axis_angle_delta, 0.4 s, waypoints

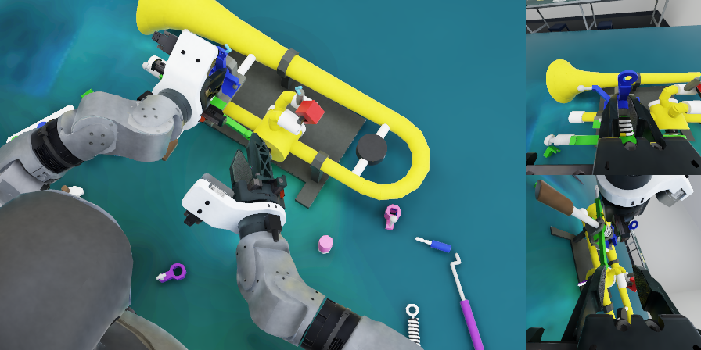R 307 -23 162, 84 51 -19, 41 -36 84, 35. L 399 59 163, 86 -9 -50, -12 -99 -4, 12. Camera 6 -175 949, 33 14 -93, 40 -92 0

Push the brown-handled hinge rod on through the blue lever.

right position: -6.3 7.5 -3.5; rotation: 0.29 -0.95 0.08 30.6; gripper: 3.6
left position: 0.0 0.0 0.0; gripper: 0.0
